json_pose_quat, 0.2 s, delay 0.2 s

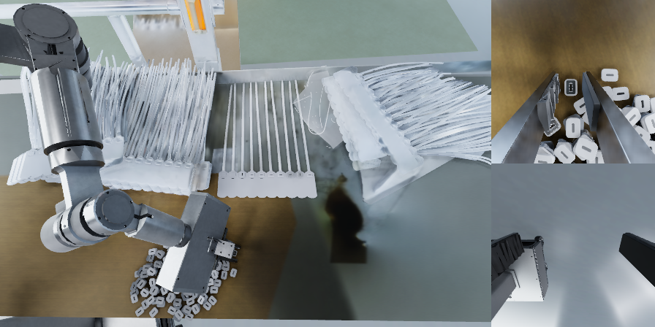R 416 -525 110, 1 0 -100, 0 -100 0, 96. L 529 31 15, 41 -28 -87, -57 -82 0, 22. Camera 555 -1 556, 13 40 -91, 94 -33 -1
{"right": {"position": [0.416, -0.525, 0.110], "rotation": [0.002, -1.000, -0.001, -0.006], "gripper": 0.096}, "left": {"position": [0.529, 0.031, 0.015], "rotation": [0.077, 0.922, -0.288, 0.246], "gripper": 0.022}}

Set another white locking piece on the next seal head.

{"left": {"position": [0.529, 0.031, 0.020], "rotation": [0.077, 0.922, -0.289, 0.246], "gripper": 0.000}}
